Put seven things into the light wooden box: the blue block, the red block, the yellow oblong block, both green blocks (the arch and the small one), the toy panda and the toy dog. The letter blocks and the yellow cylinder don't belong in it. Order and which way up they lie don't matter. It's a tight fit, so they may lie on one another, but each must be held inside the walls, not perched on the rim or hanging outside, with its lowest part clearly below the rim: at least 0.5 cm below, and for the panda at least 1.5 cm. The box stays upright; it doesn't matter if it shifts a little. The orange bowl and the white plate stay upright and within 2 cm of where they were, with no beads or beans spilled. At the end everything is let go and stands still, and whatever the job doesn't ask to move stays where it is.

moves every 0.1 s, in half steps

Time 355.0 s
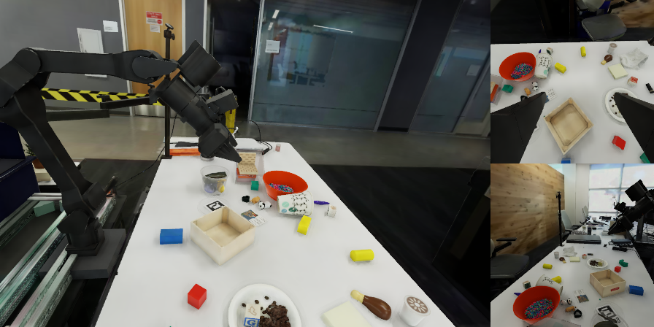C524 R501552379574566512513503401085

R519514507499498502466
R535528514499496502466
R562550524496486505480
R578562532492478507500
R587570536490472511500
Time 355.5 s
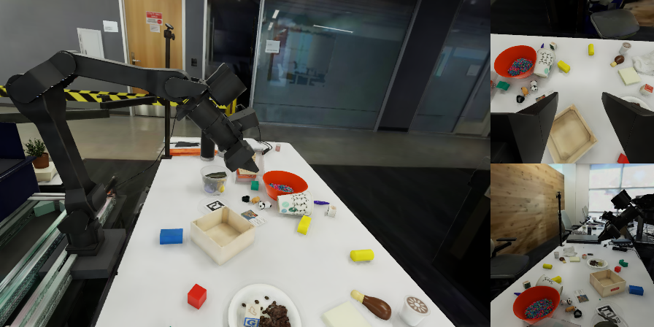C524 R514564384569570517524500403053

R585566535491472509500
R587568536493470510500
R589570537493470510500
R588570534493470510500
R586570533494470508500
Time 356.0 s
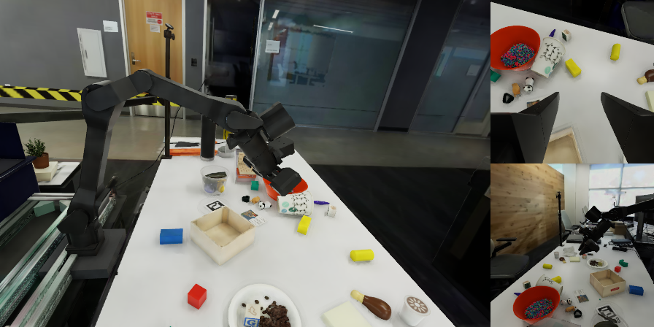C524 R535582393556577530548499412052

R586568538497470507500
R589570537498470508500
R578570532499474506500
R566570529498476504500
R543558520499486502500
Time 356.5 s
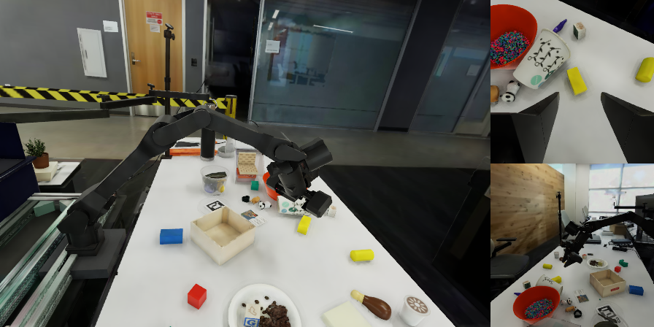C524 R554600401544581540567501425052

R524548511499494502500
R508524506
R504506502
hold
hold
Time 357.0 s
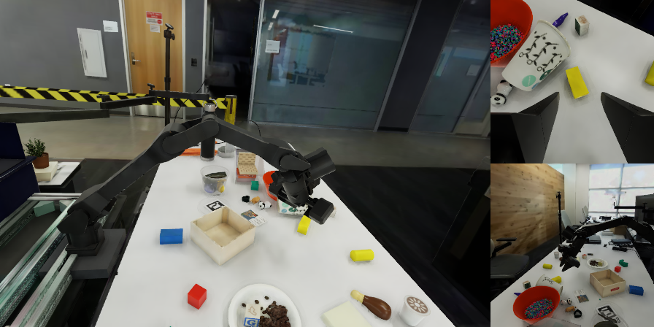C524 R556604402542581541568501427052

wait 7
R506518505
R512534512
R518550519500498500500
R521558521
R520552518
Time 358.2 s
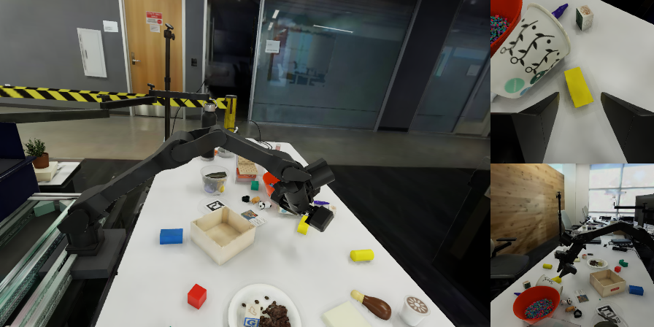C524 R559614405542581541569501427052

R518546517
R512532512
R509522509
R505512504502498501467
R502504501502498501467
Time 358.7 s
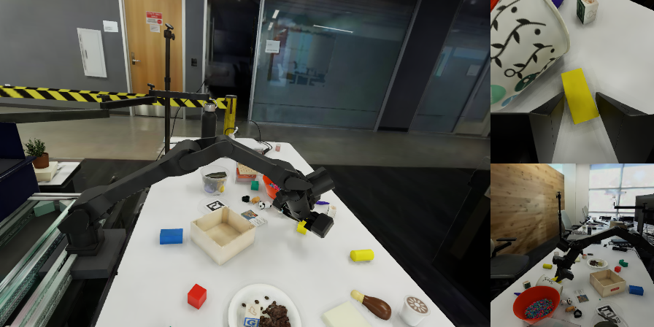C524 R562620408542581541569502427032

R499504502500500500480
R500502500500500500493
R498502499500500500493
R500502500500500500493
hold
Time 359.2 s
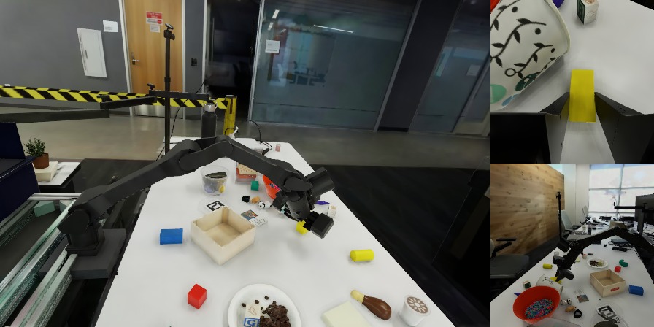C524 R561620408542581542569502427026

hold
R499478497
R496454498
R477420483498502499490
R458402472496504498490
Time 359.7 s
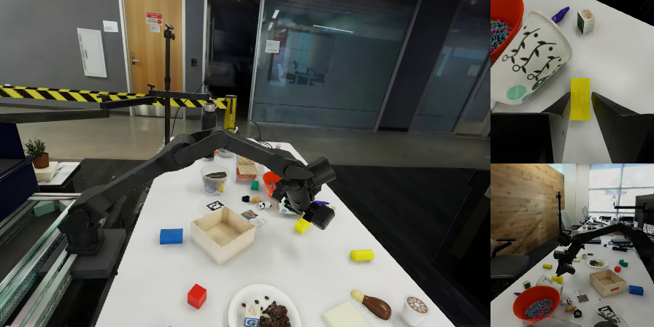C524 R559610406542581541568501427014

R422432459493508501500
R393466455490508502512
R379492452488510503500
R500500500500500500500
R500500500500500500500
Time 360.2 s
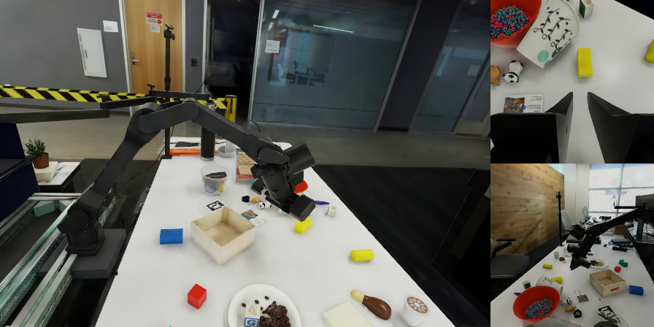C524 R543603399543584535565498424018

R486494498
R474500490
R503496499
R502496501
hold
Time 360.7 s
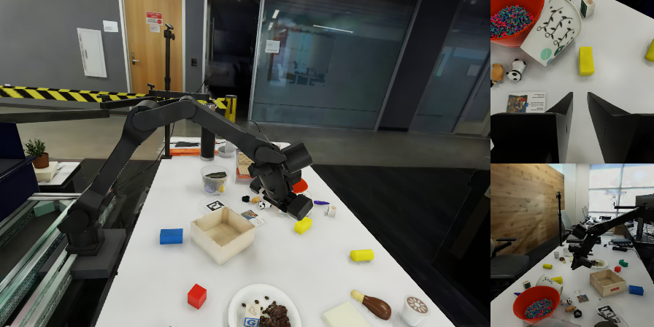C524 R541603398543584534565498424018

hold
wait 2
R520500505501498498527
R535502510503498499527
R555504515507492499514
R564506519511488496500
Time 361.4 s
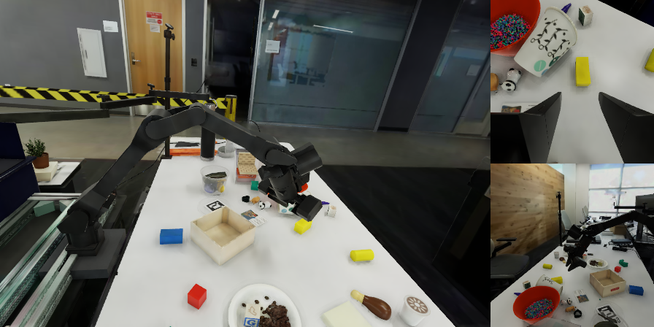C524 R549603400542582538567500426045

R554504516508490497500
R541504512503496499500
R520504505
R508504502
hold
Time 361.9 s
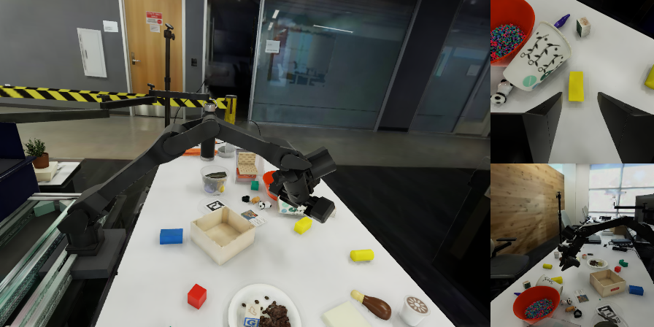C524 R556604402542581541570501428043

hold
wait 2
R507524510
R515550516502502501500
R519568525
R522570524
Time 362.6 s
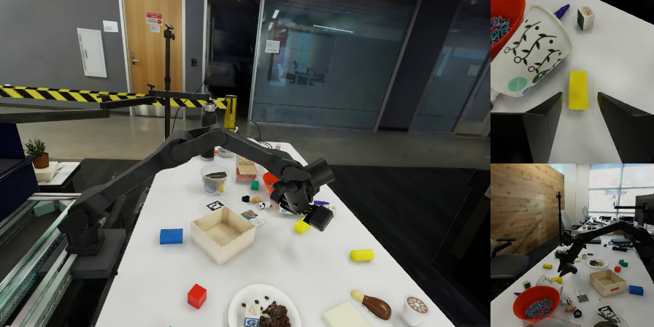C524 R559614406542581542569502428043

R518552517
R512534512
R506516507501500498475
R503506504501500498475
R500500500500500500487
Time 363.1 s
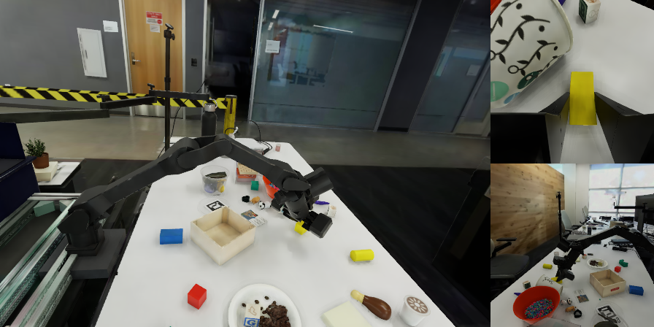C524 R561621408542580542569501428026

R500498500500498500493
R500500500500500500493
R499500502500500500493
hold
hold
R500476500
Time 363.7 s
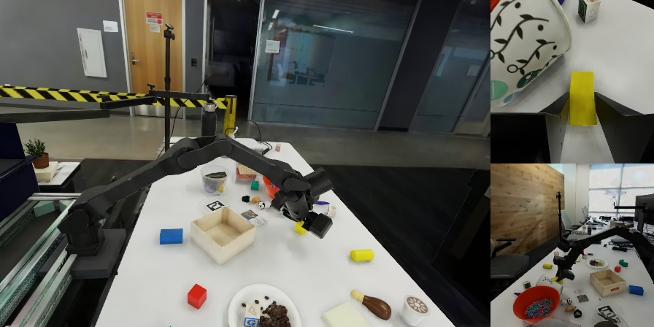C524 R561620408542581542569501428026

R499452497
R479420484496502500490
R460400472494502499490
R422428459487502500490
R396462454480502500504
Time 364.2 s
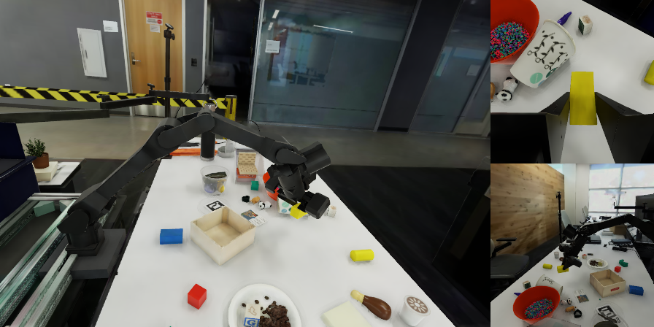C524 R550602402542583536568497427025

R382488456478500501500
R381494458477498502500
R383496458477498502500
R383498457475498502490
R389498459478498501490
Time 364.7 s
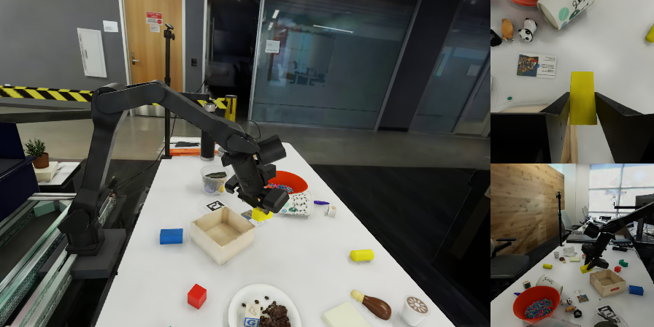C524 R520601391540590519570484430025

R392498461481498502504
R420498472488498501500
R445498481
R477498492
R493498497501500498490
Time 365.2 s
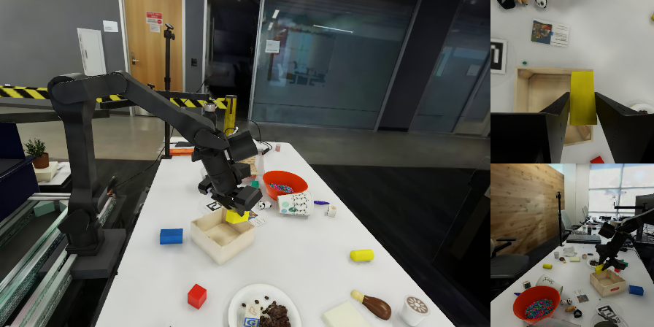C524 R505600386539591513571479433025

hold
R500500500500500500504
hold
hold
hold
R503498499498500499490
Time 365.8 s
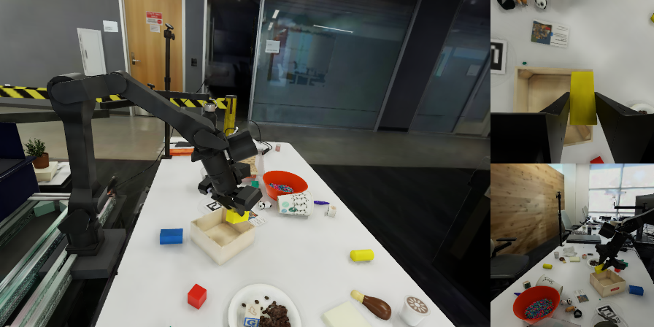C524 R505600386539591513571479433025

R502518501498502499490
R502538501500502500504
R500556500
R501560498
R501556498
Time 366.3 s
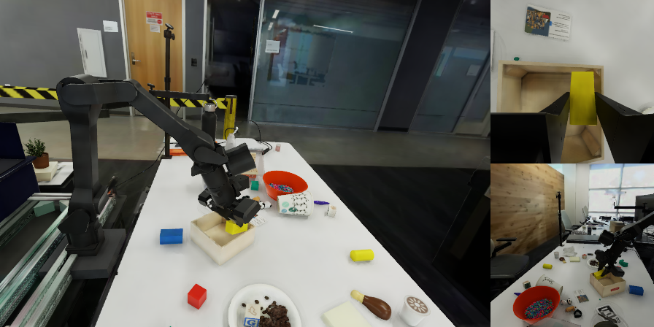C524 R505610386540591512570478432025

R503550499498502499490
R502536501
R502524501500500500504
R500512500499500502514
R500506500500500500511
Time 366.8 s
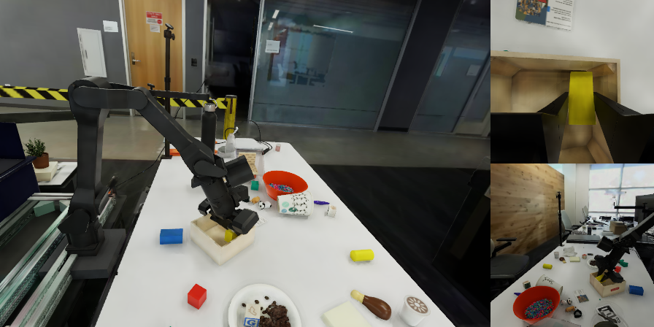C524 R505617386540591512570478432034

R500502500500500500506
hold
hold
hold
R500474500
R500446500
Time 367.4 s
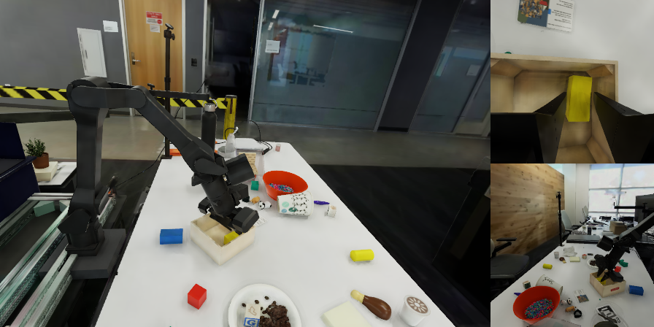C524 R505614386540591512570478432033

R492418479503510504512
R485404460504518506512
R470432427507546519505
R461466404511570529500
R454490395513584533500
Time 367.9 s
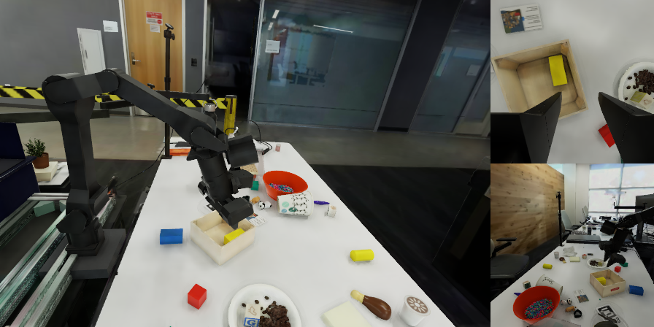C524 R500598371529596504543491410045

R456494396512586530500
R457498398511584529500
R459500399511584529500
R460510402510582527500
R458518405509582524500
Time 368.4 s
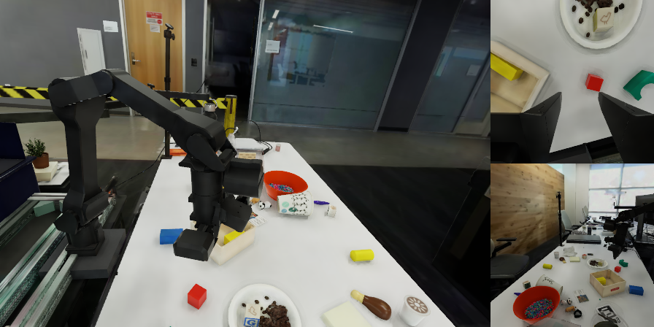C524 R490599346505600500472501404045

R472528436504552515500
R487534467501522507500
R495524491
R496508498
hold
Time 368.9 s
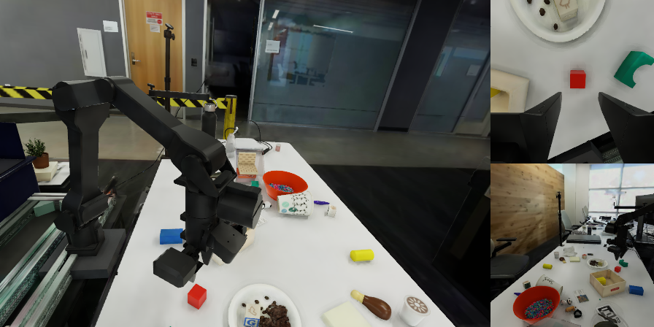C524 R487604339500600500456500410045

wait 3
R500528500
R501556498502502501500
R501574498
R503576499
R503558499
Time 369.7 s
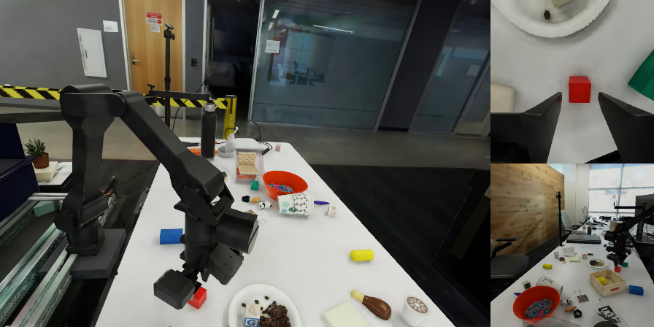C524 R487618339499600500455500410045

R500540500
R501518498500500500474
R500508500500500500474
R503502499500500500487
R500500500500500500494
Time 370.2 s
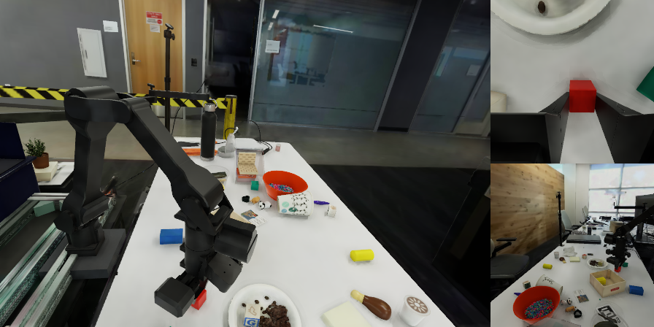C524 R487621339499600501455500410026

R500500500500500500494
R500500500500500500494
R500500500500500500504
R500474500
R500446500
R506412511496482498500
R507392523493466497500
R515416558486434496500
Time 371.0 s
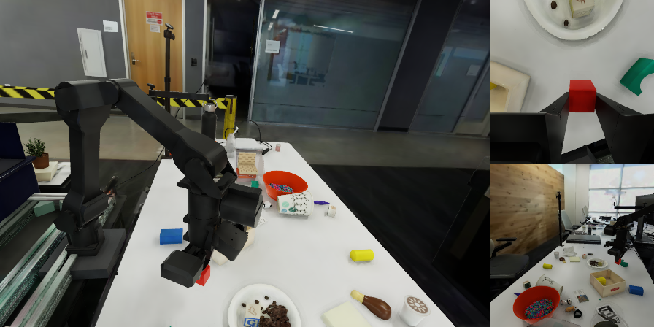C524 R488604343501600498471498404026

R518452584482412496500
R523480601479396497500
R524488604478396496500
R523500601478400496500
R522506599479404497500
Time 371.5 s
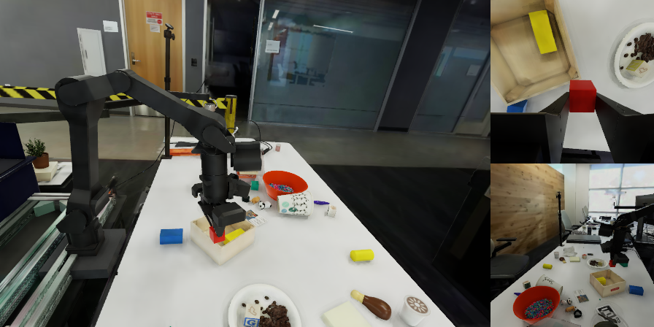C524 R493600367512598486554482418026

R518508575487438499500
R513510552494470499500
R507506523498494499500
R503502508
hold
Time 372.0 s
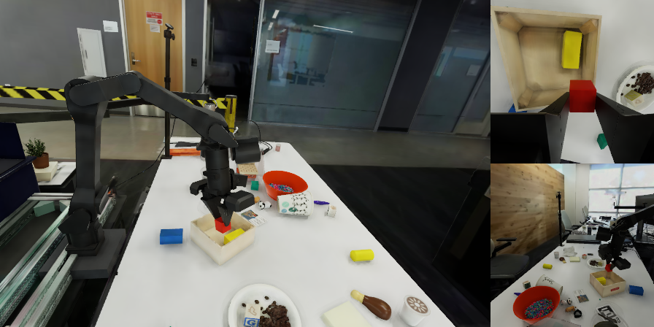C524 R495602376515598485570478432026

hold
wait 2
R500520500
R502538501
R500554500
R502560501
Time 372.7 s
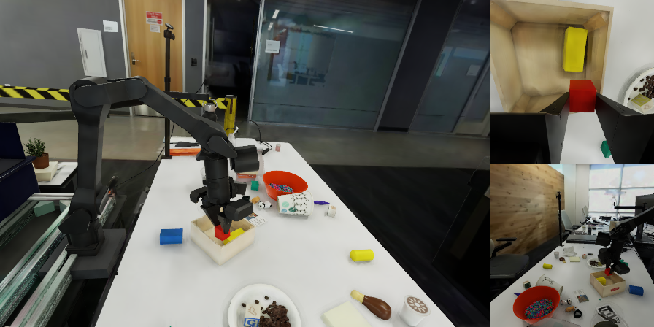C524 R495609376515598485570478432026

R502558501
R502552501
R501536498
R501524498
R500512500498500499514
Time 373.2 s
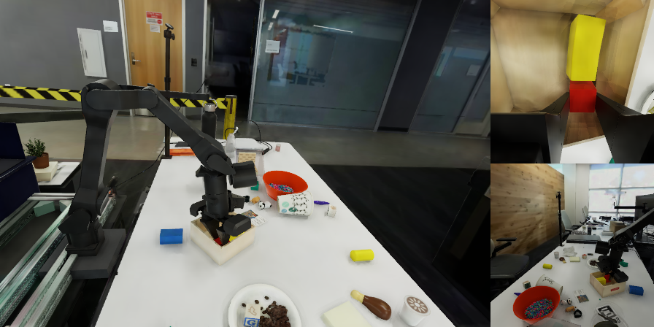C524 R496619376516598485570478432028

R499506502500500500510
R498502499500500500505
R500500500500500500495
hold
hold
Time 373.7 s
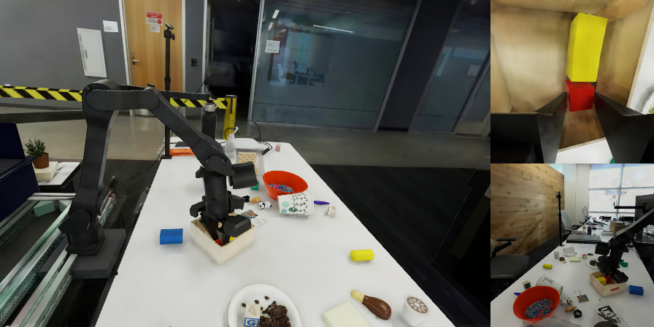C524 R496619376516597484570478432033

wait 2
R498478499
R500456500
R500418500501502498512
R496396500500502500512
R466404506508518502505
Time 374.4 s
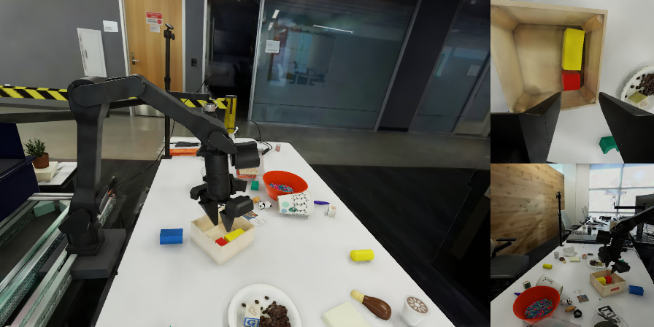C524 R495603376515598484569478430046

R437428512516536503500
R415462518519544507500
R408482517519544507500
R402498516518544508500
R399504517515544509500
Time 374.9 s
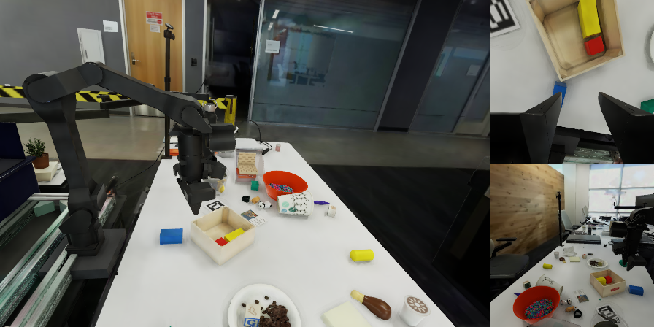C524 R473595380506600495539493408045

R414522515513540510500
R428536513511536510500
R459544507507522508500
R485540504503510504500
R498522499
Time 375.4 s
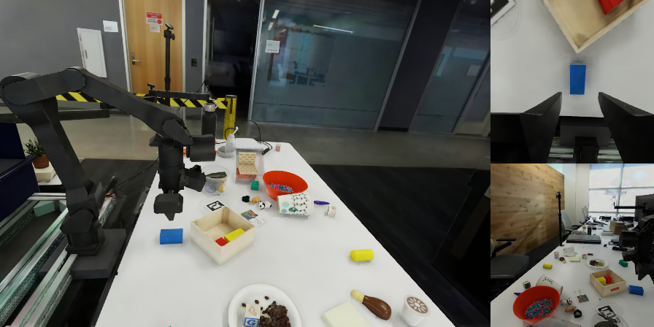C524 R461603382499600500519501402045

R498508499
hold
hold
hold
R501526498
R503554499
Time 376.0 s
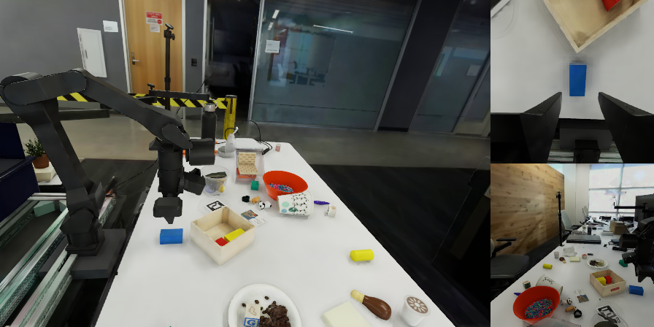C524 R461607382499600500518500402045

R502572501
R500576500
R500560500
R500540500
R502516501499500497474
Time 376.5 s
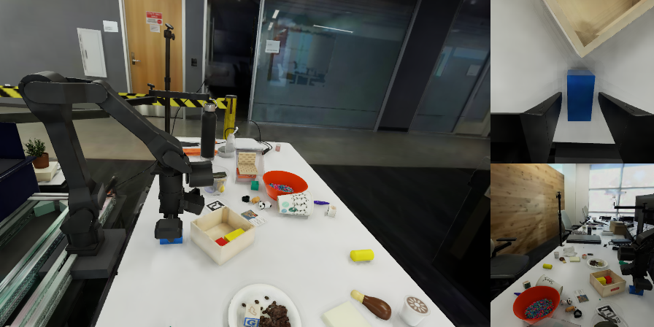C524 R461621382499600500518500402038

R502506501499500497474
R502502501500500500488
R500500500500500500493
R500500500500500500493
R500502500500500500493
hold
R500476500
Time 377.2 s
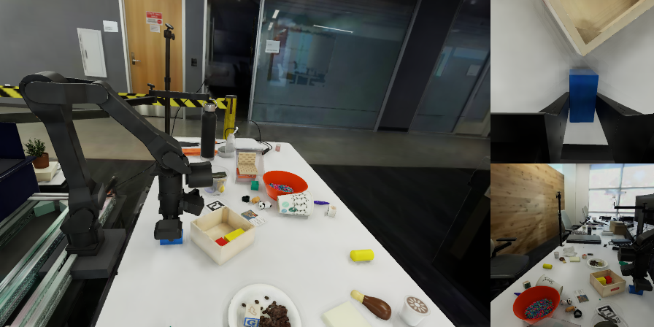C524 R461621382500600500518500402026

R500452500
R505412503501508498490
R507386503503518499490
R523380508506532496504
R530390512506542496500
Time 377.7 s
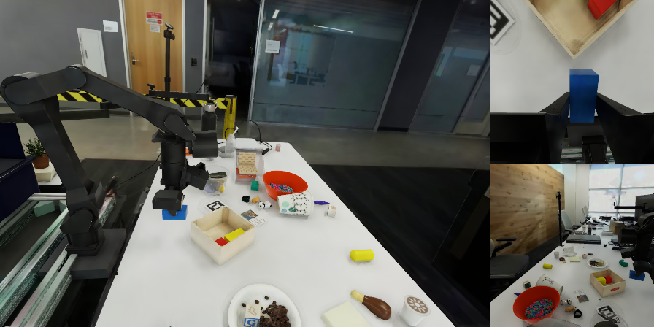C524 R464598383501600501503501400026

R545402517506550496500
R555410519508554497500
R576438527509554495500
R593462532509554495500
R592510534510552498500
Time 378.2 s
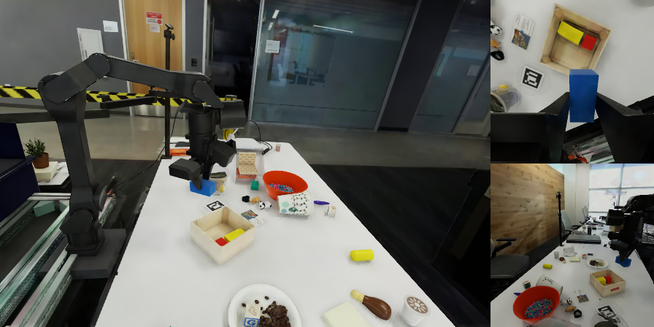C524 R482582389506600505458507409026

R585548531510550498500
R564576523509546500500
R549584518509540500500
R530570512506524501500
R519552507503512499500
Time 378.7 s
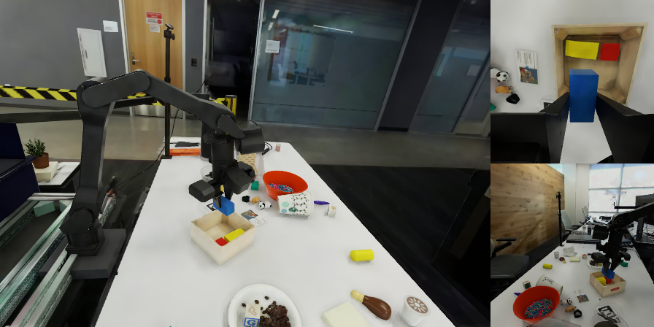C524 R495600394508599508432512428026

R510524502
R504508502
hold
hold
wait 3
R500520500
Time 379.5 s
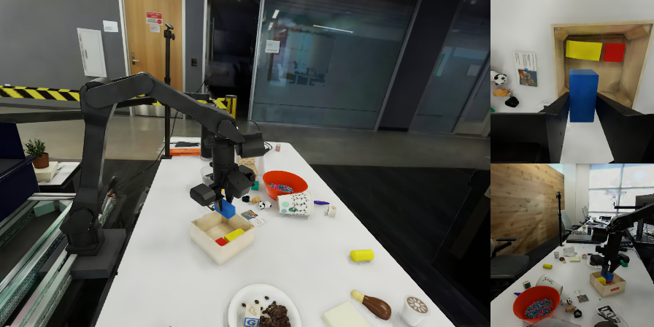C524 R496602394509599508431512429026

R500538500501500503500
R500556500
R500560500
R500556500
R500550500
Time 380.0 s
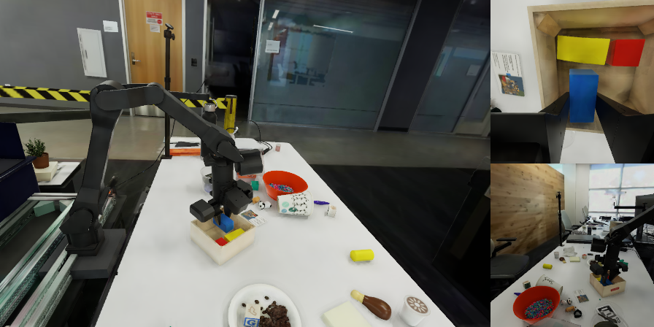C524 R496615394508599508431511429026

R502536501
R499526502
R500512500500498500514
R500504500500498500510
R500500500500500500506
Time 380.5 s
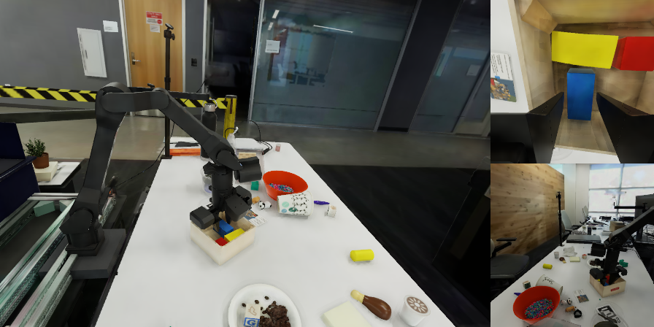C524 R496619394508599508431511428036

hold
hold
hold
hold
R500474500
R500448500
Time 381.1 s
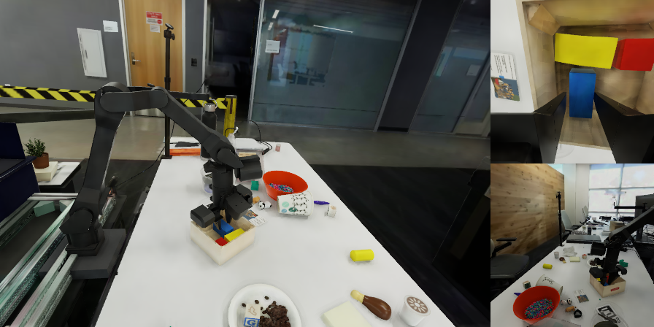C524 R496616394508599508431512428034

R498412481500500500496
R494394462
R486422421496506500500
R479460389493510501500
R475488374494510504500
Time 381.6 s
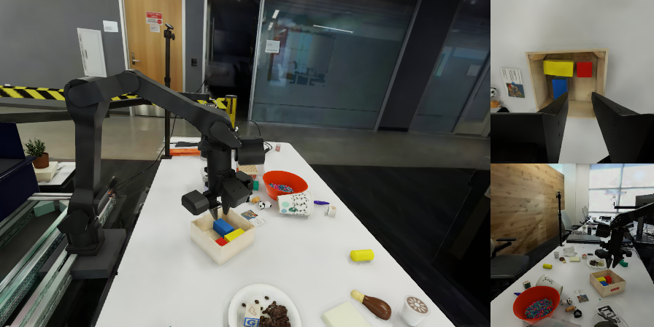C524 R493599377507600506428509432028

R476494376494506504500
R475498378494504504500
R476498376494504504500
R477496374496504505500
R477496374495504506500
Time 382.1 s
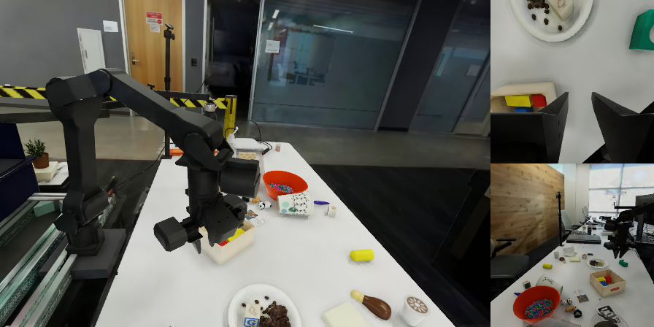C524 R488598346505600502425505434028

R477498374497504507500
R476498376497504505500
R480506382498506504500
R479514389500508504500
R486528425500506504500
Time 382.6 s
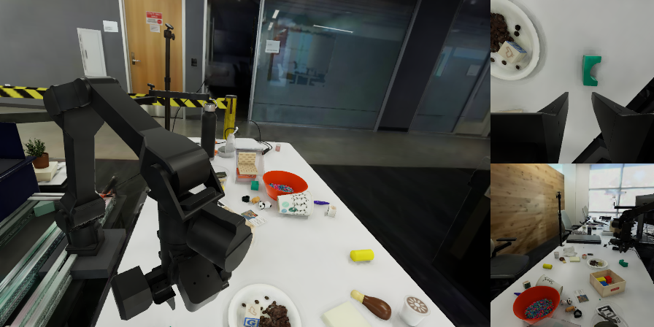C524 R482600317501600501421501438028

R493536459
R499524488
R499508497
hold
hold
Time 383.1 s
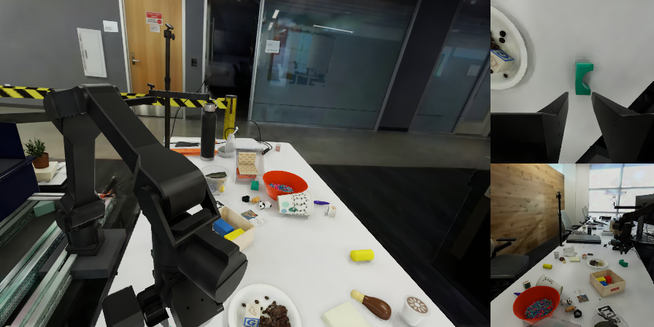C524 R482604314500600501421500439028

hold
R501526498
R501554498500498500500
R498574499
R501578498
R501560498
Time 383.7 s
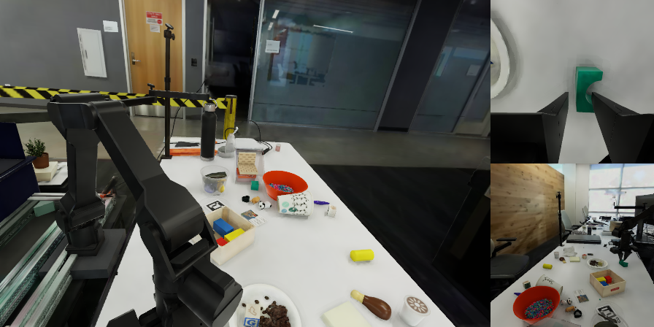C524 R482618314500600501421500438028

R501540498
R498518499498500499479
R497508501500500500479
R499502502500500500489
R499500502500500500495
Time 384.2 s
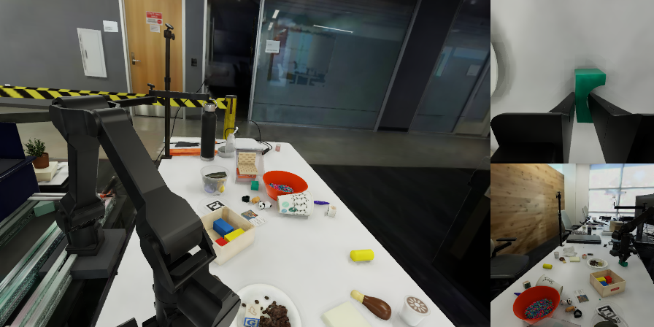C524 R482621314500600500421500438013

R500502500499500502495
R498502499502500501495
hold
hold
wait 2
R499478502
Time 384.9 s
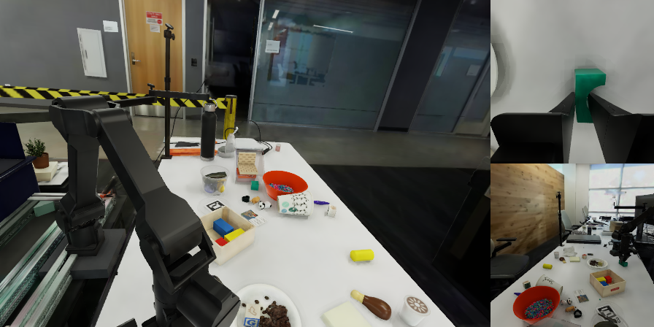C524 R482621314500600501421501438013

R499452502
R502418510
R504400520499502497490
R509420561
R511450595501500494490
